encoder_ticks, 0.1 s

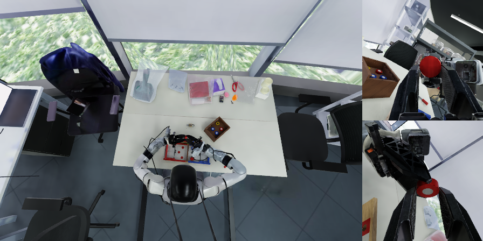R joints -55 -75 70 -22 9 -24 -19, 276 -13 197, 46 88 8, 44 -31 84, 26. L joints -39 49 -39 0 -90 8 -53, 275 3 196, 13 -92 37, -86 8 51, 25. Camera 70 26 1122, 32 0 -95, 5 -100 1
1420,1194,2845,1798,2152,1778,1835,26,1609,2604,1608,2053,1027,2139,1450,25

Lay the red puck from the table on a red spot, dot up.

1418,1197,2844,1803,2156,1767,1840,15,1609,2603,1608,2053,1027,2139,1450,39
